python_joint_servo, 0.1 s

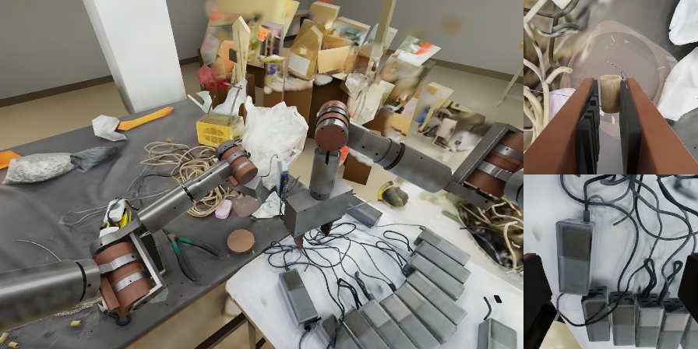R joints -19 77 32 -85 67 113 48, 520 -124 178, 0 0 -100, 44 -90 0, 72. L joints -137 -108 128 -58 1 85 -27, 763 60 99, 44 -6 -90, -42 -90 -14, 10. Torso joints 503. Base. Camera 152 0 691, 76 -1 -65, -2 -100 -1
right.servo_j([-0.336, 1.352, 0.563, -1.477, 1.176, 1.967, 0.842])
right.gripper.move(0.072)
left.servo_j([-2.391, -1.880, 2.228, -1.008, 0.015, 1.477, -0.465])
left.gripper.move(0.010)
torso.move(0.503)
base.move(0.000, 0.000, 0.000)

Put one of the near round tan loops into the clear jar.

left.servo_j([-2.408, -1.860, 2.283, -0.960, -0.045, 1.424, -0.504])
left.gripper.move(0.000)
